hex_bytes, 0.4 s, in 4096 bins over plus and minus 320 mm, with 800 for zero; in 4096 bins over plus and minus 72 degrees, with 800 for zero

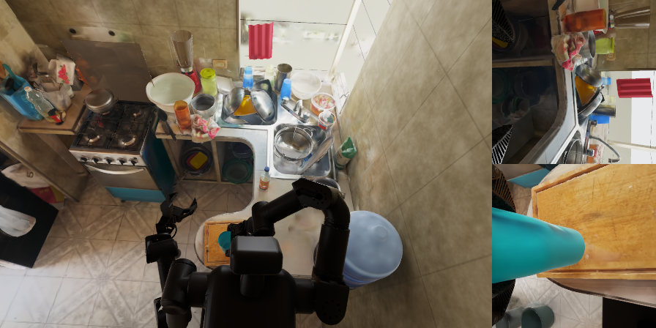R -72 1216 348, -45 89 3, -3 2 -100, 79. L -277 1212 603, 30 27 91, 95 -1 -31, 95. Camera 1383, 2 84 54, 100 -2 0

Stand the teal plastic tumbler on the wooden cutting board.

82B80C87B7D48007BC990800800800800800800000
